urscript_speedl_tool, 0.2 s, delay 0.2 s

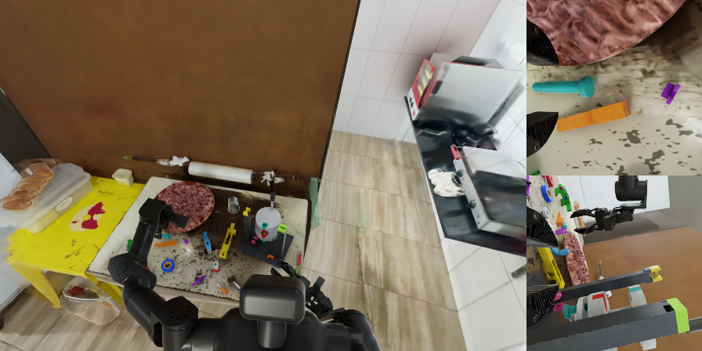R 76 1087 458, -76 -9 65, 62 22 75, 40. L -502 1147 665, -25 97 5, -22 -1 -98, 50. Camera 1207, 1 73 68, 100 -2 0

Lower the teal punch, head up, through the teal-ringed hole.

speedl(in_tool([0.000, 0.000, 0.000, 0.00, 0.00, 0.00]), a=5) # right
rq_move(159) # right
speedl(in_tool([0.004, 0.002, 0.013, -0.01, 0.00, 0.00]), a=5) # left
rq_move(153) # left
